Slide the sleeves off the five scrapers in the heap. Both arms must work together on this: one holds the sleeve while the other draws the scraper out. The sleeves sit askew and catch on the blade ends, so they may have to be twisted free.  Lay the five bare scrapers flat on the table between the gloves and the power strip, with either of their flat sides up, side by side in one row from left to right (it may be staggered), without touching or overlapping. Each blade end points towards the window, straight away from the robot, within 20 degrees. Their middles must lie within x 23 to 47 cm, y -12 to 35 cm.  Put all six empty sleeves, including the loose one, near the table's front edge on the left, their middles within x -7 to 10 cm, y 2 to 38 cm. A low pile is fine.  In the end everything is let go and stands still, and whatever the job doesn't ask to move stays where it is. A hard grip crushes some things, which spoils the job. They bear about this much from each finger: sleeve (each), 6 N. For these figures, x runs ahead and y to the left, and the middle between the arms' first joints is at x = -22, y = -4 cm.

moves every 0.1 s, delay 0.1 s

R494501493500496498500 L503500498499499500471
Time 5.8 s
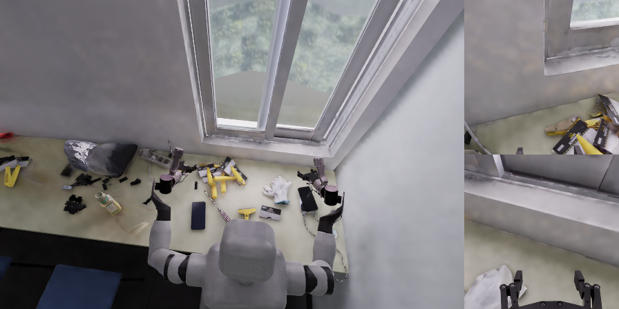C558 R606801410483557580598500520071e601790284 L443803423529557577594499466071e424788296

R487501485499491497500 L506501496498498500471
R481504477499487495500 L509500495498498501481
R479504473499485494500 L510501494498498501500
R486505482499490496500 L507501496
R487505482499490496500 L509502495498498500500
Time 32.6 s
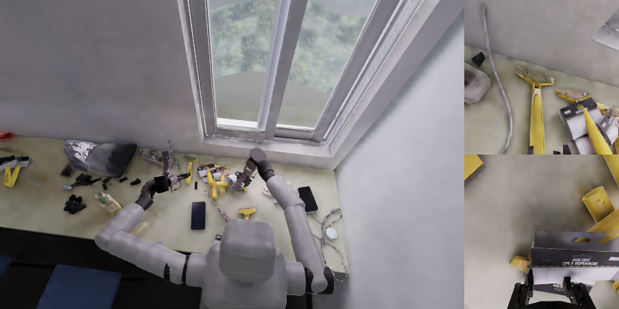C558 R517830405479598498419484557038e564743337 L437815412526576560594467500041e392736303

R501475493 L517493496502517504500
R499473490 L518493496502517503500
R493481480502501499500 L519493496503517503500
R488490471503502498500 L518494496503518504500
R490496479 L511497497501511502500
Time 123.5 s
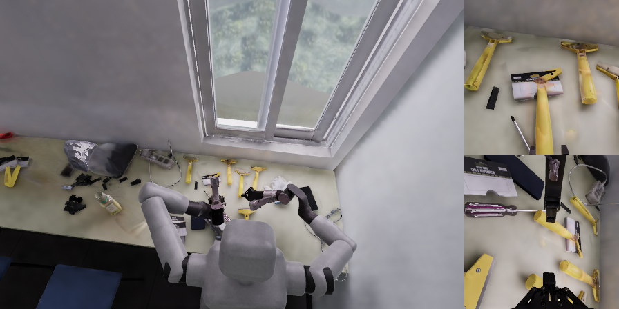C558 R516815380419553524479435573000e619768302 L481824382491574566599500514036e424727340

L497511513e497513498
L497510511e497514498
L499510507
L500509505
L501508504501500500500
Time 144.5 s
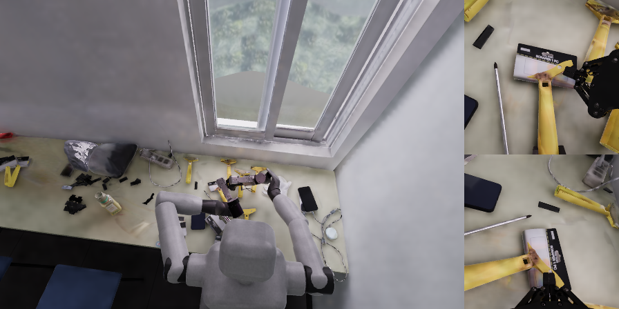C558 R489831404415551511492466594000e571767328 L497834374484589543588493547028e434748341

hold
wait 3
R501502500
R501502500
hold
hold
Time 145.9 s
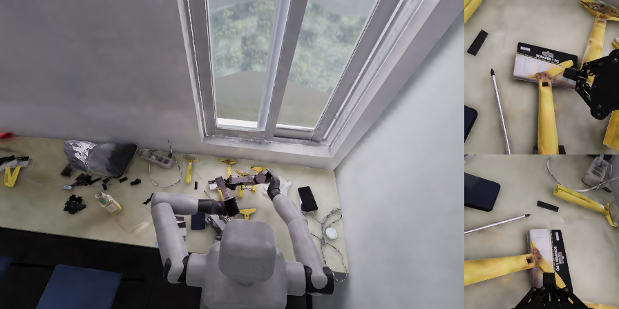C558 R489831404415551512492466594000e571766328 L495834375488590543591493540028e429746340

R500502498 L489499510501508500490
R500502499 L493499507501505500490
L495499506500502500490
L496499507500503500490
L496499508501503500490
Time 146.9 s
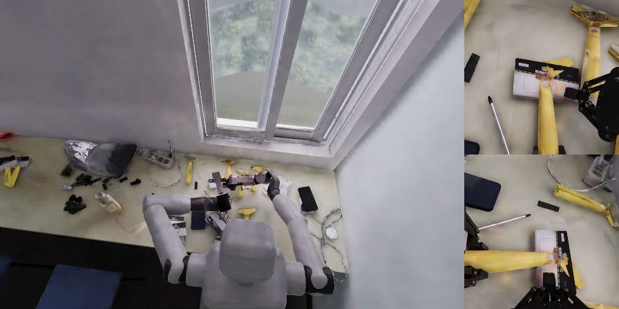C558 R489832404415551511492466594000e571766328 L490834382493589544595493529028e422745336

L500499503
L501499502
L501499502
L501499501
L501499501
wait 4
L499499503500502500490
L497499506500504500490
L496499506
L495499506500503500490
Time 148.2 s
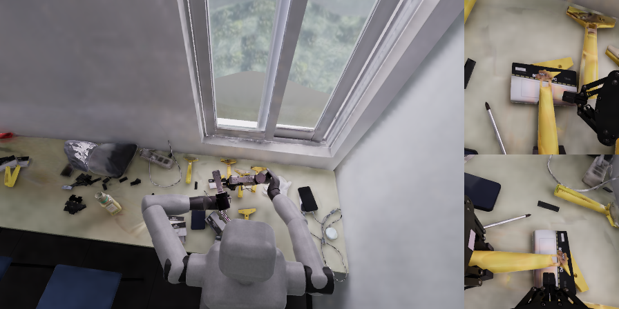C558 R489832404415551511492466594000e571766328 L489834384495589544596493526028e421745336

L495500506500505500490
L494499506501503501490
L496499506501503501490e495503496
L497500506500504500490e495504495
L496501505500503500490
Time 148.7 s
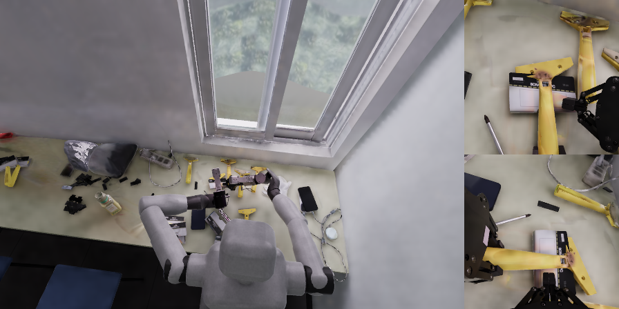C558 R489832404415551511492466594000e571766328 L488833386498589545598493519028e419744335

L497500506
L498499507
L499499507
L500499506
L500499507
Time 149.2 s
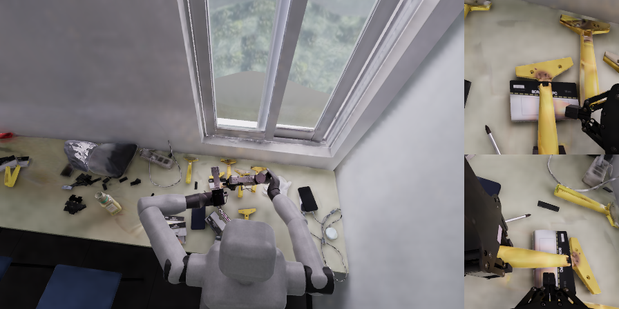C558 R489832404415551511492466594000e570766328 L486834389498589545598494517028e418745334

L500499506e500506498
L500499506e500507498
L499501506
L498500506
L500499506
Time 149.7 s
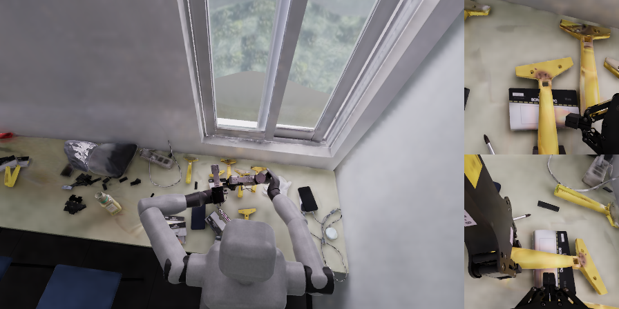C558 R489832404415551511492466594000e570766328 L486834392498589545598494517028e418746334

L500499507
L500499506
L501499503
L502499501e500504499
Le500504498
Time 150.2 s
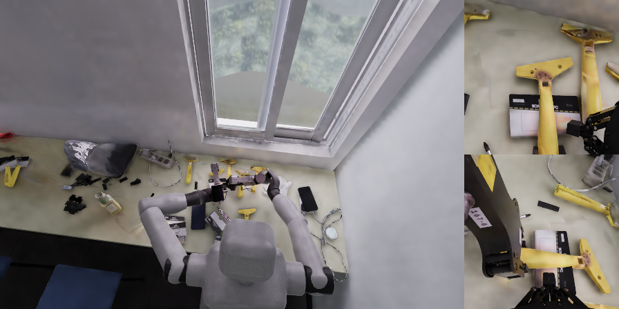C558 R489832404415551511492466594000e570766328 L486833394498589546598493517028e419746334

hold
hold
hold
L499500501500499500514
L500500500500500500508
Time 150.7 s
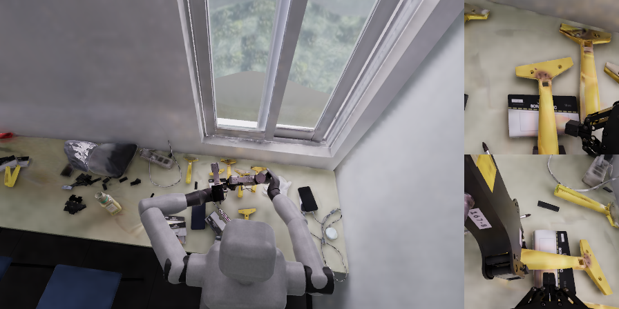C558 R489832404415551511492466594000e570766328 L486833394498589545598493517028e419747334

L501500500500500500506
hold
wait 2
L499492498
L498484497
L496474501499501499500
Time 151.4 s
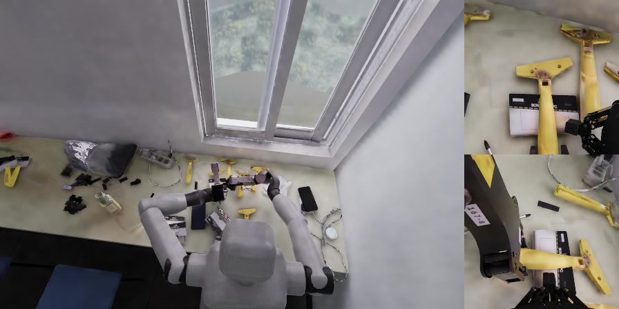C558 R489832404415551511492466594000e570766328 L486833394498589545598494517035e419747334

L495469504
L493477520500500499500
L494489532e503502501
L494495529500500499500e504507501
L496500527
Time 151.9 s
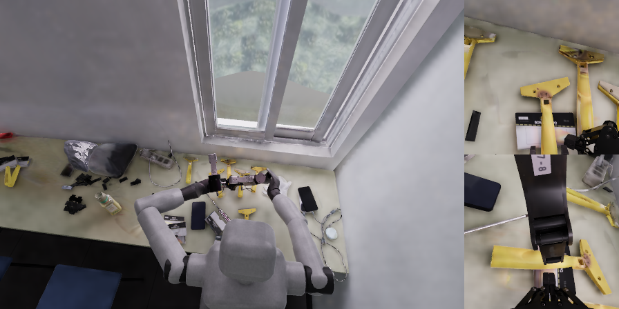C558 R489832404415551511492466594000e570766328 L483822402500590544599493515035e417743333

L495502532499501499500
L496500522
L498503517
L500509518e510513503
L499508513e507514500
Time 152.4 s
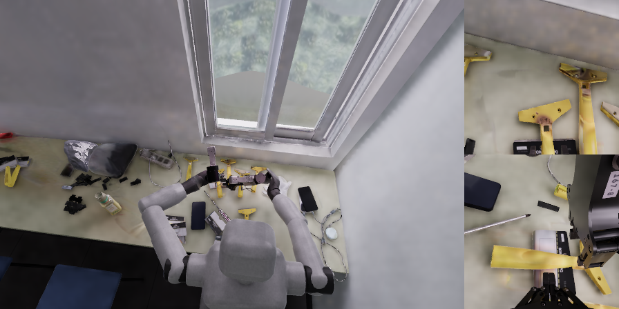C558 R489832404415551511492466594000e570766328 L482823412501590543599492515035e421744336

L501512506
L502512507
L502512507
L501508503
L500507502e503510498
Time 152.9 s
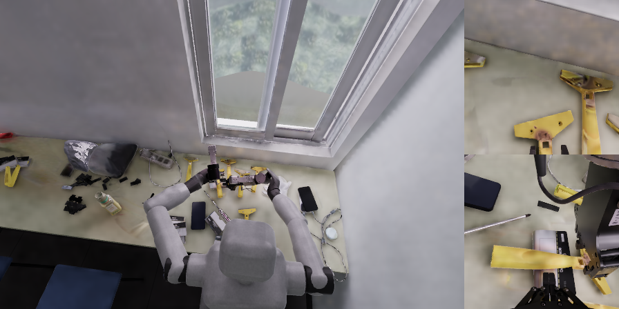C558 R489832404415551511492466594000e570766328 L482828418501590543599492515035e425749337

L500508503e503511497
L501509502
L502507503
L502506503
L501507503
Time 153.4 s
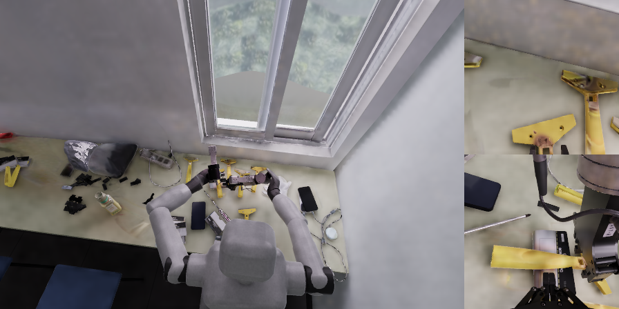C558 R489832404415551511492466594000e570766328 L482832419501590543599492515035e427752336

L500506501
L500503500500500500464
L500501500500500499464
L500501500500500499478
hold
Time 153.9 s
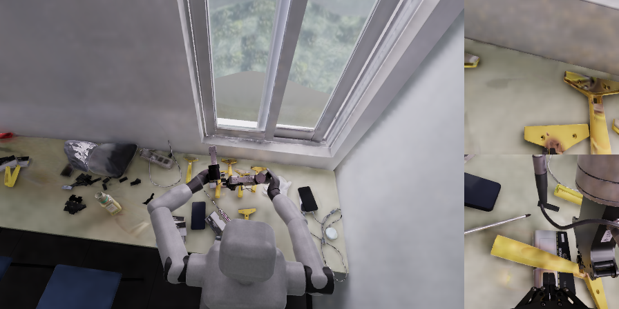C558 R489832404415551511492466594000e570766328 L482833420501590543599491515002e428753337

hold
hold
hold
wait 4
L501497499497503502538
L501494499494506503538
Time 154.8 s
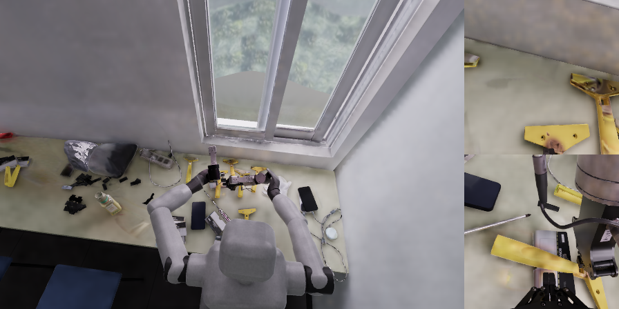C558 R489832404415551511492466594000e570766328 L482833420502590543598491515000e428753337

L500500500500500500529
L500500500500500500510
L500501496497502501500
L501498501
hold
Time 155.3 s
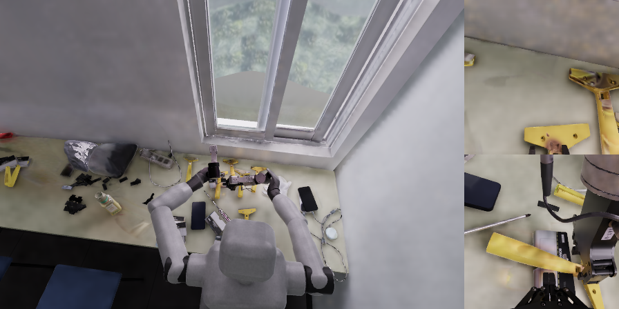C558 R489832404415551511492466594000e570766328 L482833419502592538599493511037e429752337

hold
hold
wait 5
L500500500500500500516
L500500500500500500516
L500500500500500500511
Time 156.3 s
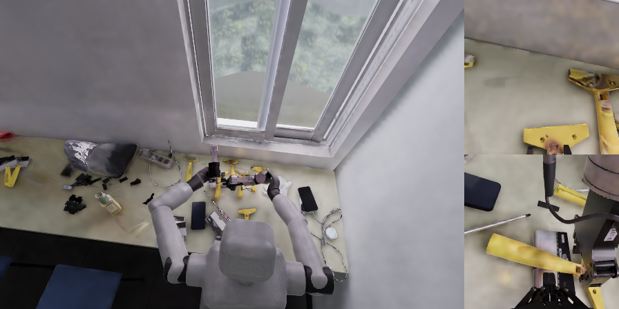C558 R489832404415551511492466594000e570766328 L483833419502592538599494511047e429752338

hold
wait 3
L500502500
L500503500501499501500
L500504499
L500506498501498501500
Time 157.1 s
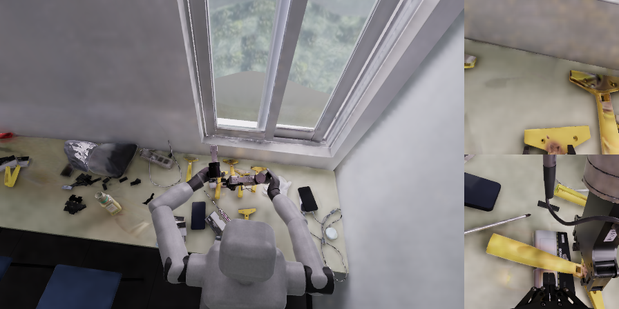C558 R489832404415551511492466594000e570766328 L482833419501592539599494512053e429752338

L500506499
L501506498500499501500
L500504499e502508498
L500503499e501507498
L501502498
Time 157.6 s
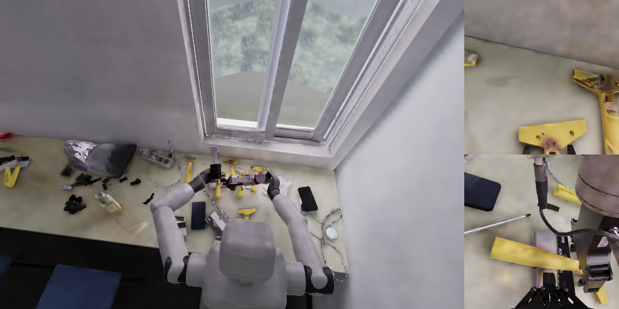C558 R489832404415551511492466594000e570766328 L482835419498592540599496514053e430754337

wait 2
L501501501
L500503501
L500502501500500500460
L500501500500500500460
L501501499500500500460
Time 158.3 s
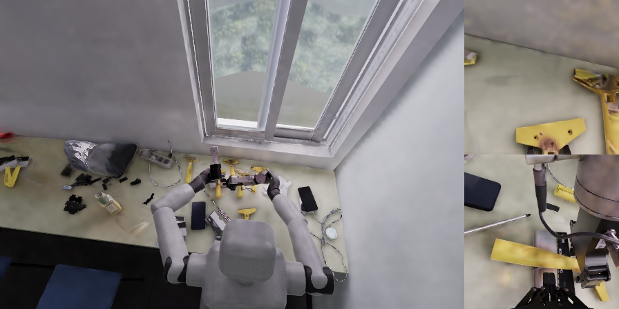C558 R489832404415551511492466594000e570766328 L482836419498592540599496514032e431754337

L500501500500500500478
L500501500500500500480
L500501500500500500480
L500501500500500500480
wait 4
L498497508502499500490
L495493516505498501490
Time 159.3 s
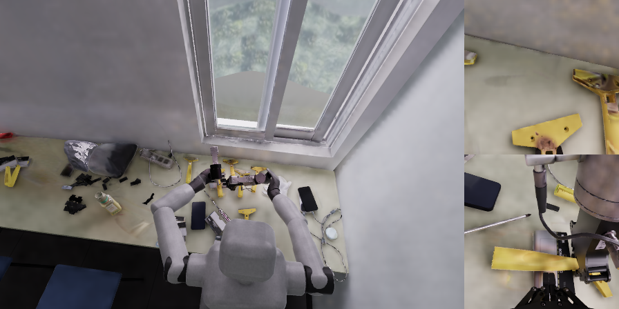C558 R489832404415551511492466594000e570766328 L482836420498592540599496514021e431754337

L492490522506496501490
L492488524506496501490
L487488527507493502490
L483488529507490502490
L478488524506486502490
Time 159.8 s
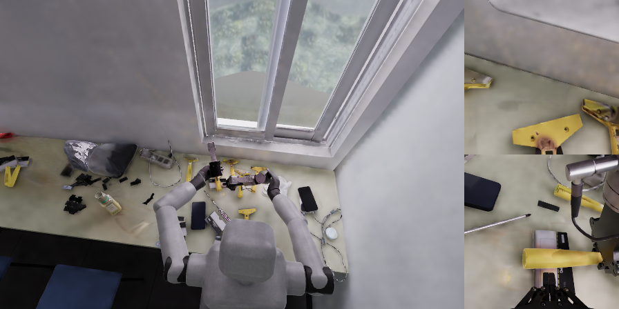C558 R489832404415551511492466594000e570766328 L477833431492587549597496523021e434754339

L474487520506483502490
L475489514506482502490
L476490510505481502490
L481484506503486501490
L484478504502491500490
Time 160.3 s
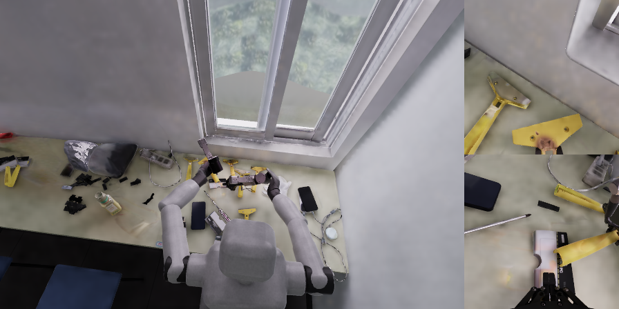C558 R489832404415551511492466594000e571767328 L465828438473582551586497551021e438754340

R502492499 L491480501499503499490
R504484499500502501500 L498487497496514497490
R505483501499509502500 L501494496496518497490
R502485501497515503500 L500496496496517498490
R500488498496517503540 L501500496495518498490
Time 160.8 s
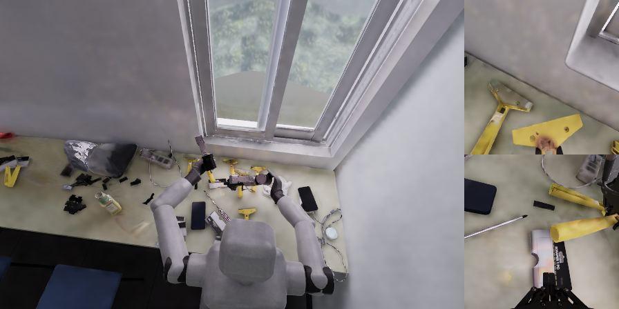C558 R491829403417552517501469595000e580769325 L463824437483585550593497537021e431751339

R500489498496517503540e526510485 L501502497496518498490
R500490499497517503540e520509486 L500504498496517499490e492499496
R500492499497516502526 L501505498495518500490e497499499
R499492498496517503513 L502508498495518499490
R499491499496517503506 L500508499496517500490
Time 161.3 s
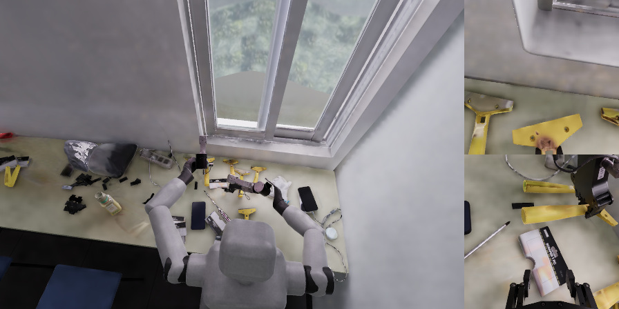C558 R492827403425553539531477592050e591776317 L465827434502590544600496502021e427749338

R500492499496517503500 L499510500496514500490
R500492500496517503500 L501512501497512500490
R499493499496517503500 L500513501499506500490
R497492498496517503500 L499513501
R497492498496517503500 L500508501500500500516
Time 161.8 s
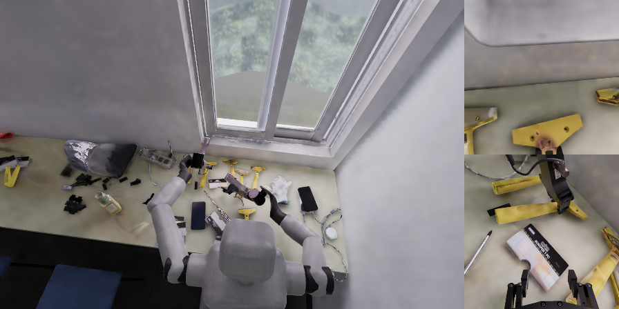C558 R493826402439556556559485579054e589783309 L466834434511592538598495483021e429748339

R497492499496517503500 L500502501500500500516
R497493499495518504500e474517482 L500489500500500500513
R497493499495518504500e471515482 L498480498
R497493499496517503500 L499467498
R498493499496516503500 L500461497502501500500
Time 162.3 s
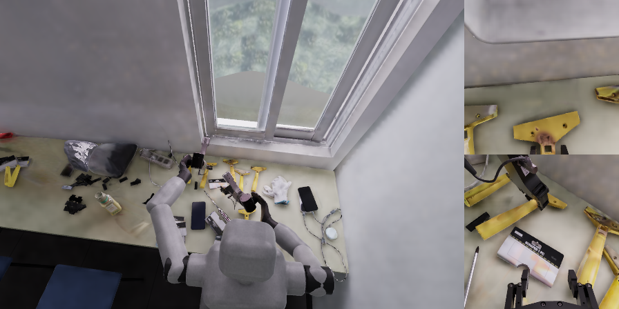C558 R493826401458560568582492557054e578791301 L466832432511592537598496483035e428748338

R498494500497510503500 L500470499
R498495500498509503500 L503474494505502500500
R502495502498511502500 L506475489507503500500
R499496500497509502500e489499500 L507476488506504499500
R500496501498508502500e495498505 L505481490505503499500
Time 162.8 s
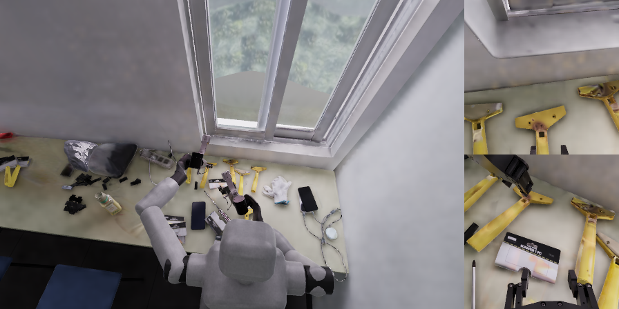C558 R493825400470563572591497541054e567793296 L467819428512589543598497478035e419744334

R501495504501504500500 L502487496503501499500
R500495503500504501500 L502490496503501500500
R502495503499506501500 L503490495505502500500
R501496502499506501500e496497505 L504491494505502500500
R501497501499505501500e500497508 L502493494503501500500
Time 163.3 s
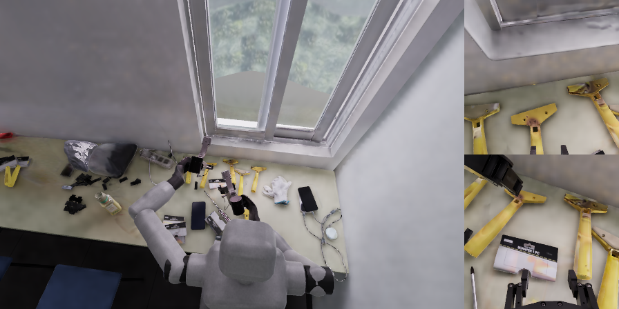C558 R493825400476564573594498533054e564793296 L469814425514586548597498475035e413742331

R502495504500505500500 L502493495503501500500
R502496504500505501500 L502493496503501500500
R500496502499504502500e500497507 L502493496503502500500
R502497502499504501500e503496509 L501493497503502500500
R504495505 L500495499
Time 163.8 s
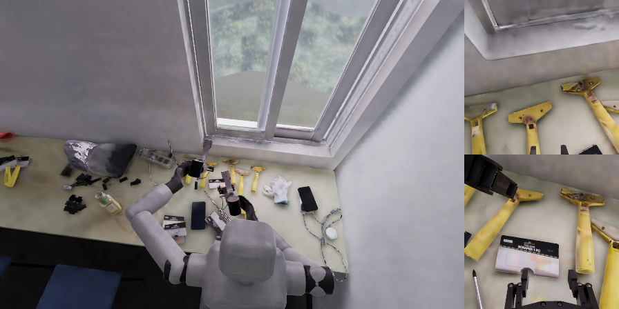C558 R492825399481566573597500525054e563792298 L470811422516584552596500472035e410742328

R503496504 L500497500
R503497503 L500497501
R503497503 L500497501
R502497502 L500497501
R501497502 L500497501
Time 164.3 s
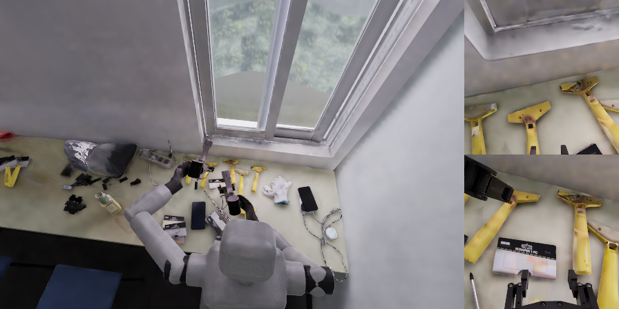C558 R493824400482566573597500524054e564791299 L471811422516583553596500471035e409742327

R500498501 L499498501
L499498501
hold
hold
hold
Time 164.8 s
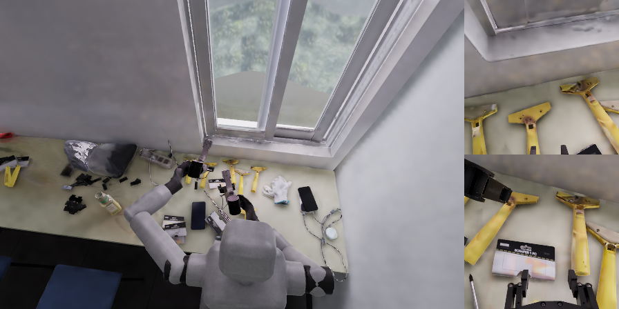C558 R493824400482565574597500524054e564791299 L471811422516583553596500471035e409742327

hold
R498507501500501500500
R496514501500503500500
R496517501
R496516500499501500500e501495509
R498511500e505495512
